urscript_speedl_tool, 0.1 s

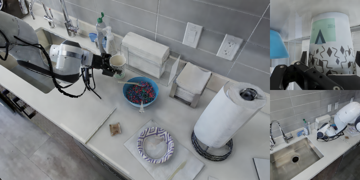R -83 661 690, 88 44 18, -19 -1 98, 88. Camera 724, 0 78 62, 100 0 0

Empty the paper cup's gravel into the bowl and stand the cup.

speedl(in_tool([0.003, -0.001, 0.002, 0.00, 0.00, 0.00]), a=5)
rq_move(0)
